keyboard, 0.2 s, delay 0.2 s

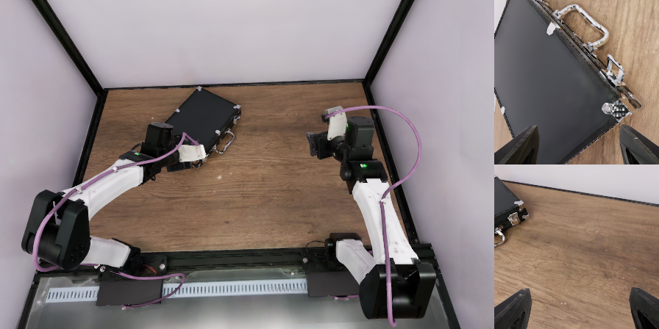R 208 691 492, -26 52 82, 95 0 30, 70. L -208 799 502, 30 73 62, 20 59 -78, 57. Camera 923, -1 87 49, 100 1 0

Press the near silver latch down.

L> d11 w7 k9 q10 l3 x1
